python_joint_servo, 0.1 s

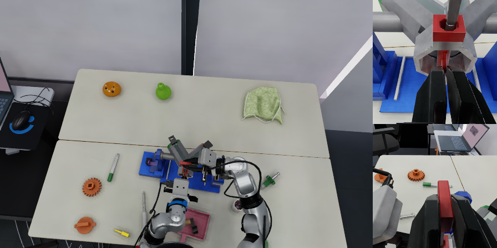R joints -72 -38 19 13 38 38 66, 338 0 266, 11 96 -26, 99 -10 5, 10. L joints -36 -4 -21 -33 -48 72 69, 323 4 147, 91 -9 -41, -10 -100 0, 3. Camera 39 -18 1109, 47 3 -88, 6 -100 0
right.servo_j([-1.259, -0.660, 0.333, 0.225, 0.670, 0.666, 1.148])
right.gripper.move(0.010)
left.servo_j([-0.630, -0.073, -0.366, -0.581, -0.846, 1.251, 1.209])
left.gripper.move(0.003)

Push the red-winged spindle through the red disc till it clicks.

right.servo_j([-1.240, -0.653, 0.341, 0.233, 0.660, 0.634, 1.149])
right.gripper.move(0.000)
left.gripper.move(0.000)
